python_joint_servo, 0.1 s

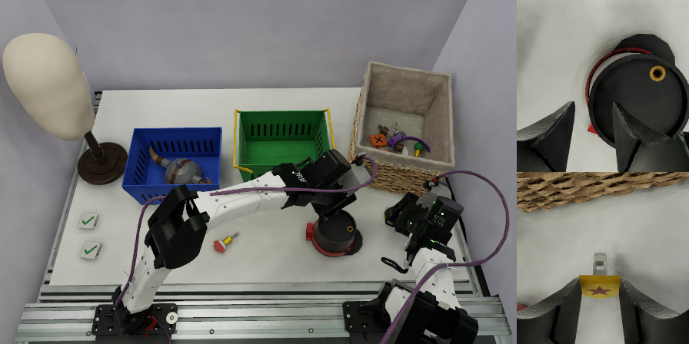R joints -31 53 15 -1 -23 8, 255 -370 58, 82 -3 -58, -28 -89 -35, 33. L joints -62 124 106 -31 5 5, 253 -189 107, 24 -62 -75, -94 -35 -1, 34. Camera -162 3 941, 53 0 -85, -1 -100 0
right.servo_j([-0.534, 0.929, 0.269, -0.015, -0.393, 0.147])
right.gripper.move(0.033)
left.servo_j([-1.083, 2.165, 1.857, -0.538, 0.090, 0.095])
left.gripper.move(0.034)

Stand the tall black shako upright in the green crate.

right.servo_j([-0.531, 0.929, 0.304, -0.064, -0.391, 0.150])
right.gripper.move(0.000)
left.servo_j([-1.079, 2.182, 1.823, -0.496, 0.095, 0.094])
